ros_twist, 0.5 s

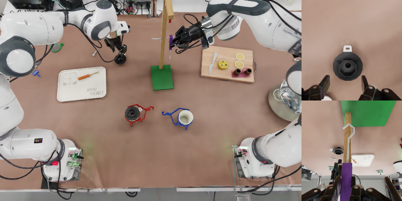R 532 -83 256, -6 83 -56, -100 -8 0, 20. L 589 236 103, 0 0 -100, -45 -89 0, 58. Camera -92 24 1045, 36 1 -93, 0 -100 -1

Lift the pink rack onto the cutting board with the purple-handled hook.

right_twist: {linear: {x: 0.001, y: 0.001, z: 0.001}, angular: {x: 0.00, y: 0.00, z: 0.00}}
right_gripper: {position: 0.000}
left_twist: {linear: {x: 0.000, y: 0.000, z: 0.000}, angular: {x: 0.00, y: 0.00, z: 0.00}}
left_gripper: {position: 0.058}
